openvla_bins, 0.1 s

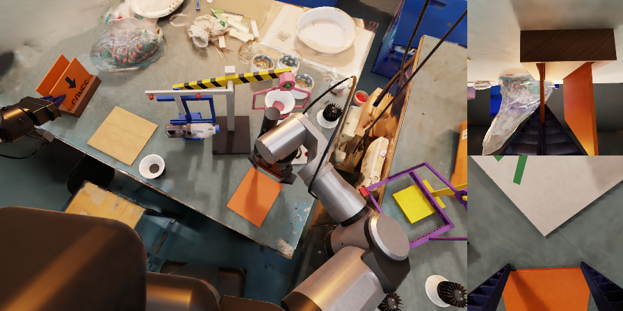R 120 61 777, 4 30 95, 84 51 -19, 91. L -594 -207 796, 24 -58 78, -96 -26 9, 4. Camera 762, 0 -35 -94

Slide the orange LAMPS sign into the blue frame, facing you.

128 128 127 128 128 129 227 128 128 128 128 128 128 0
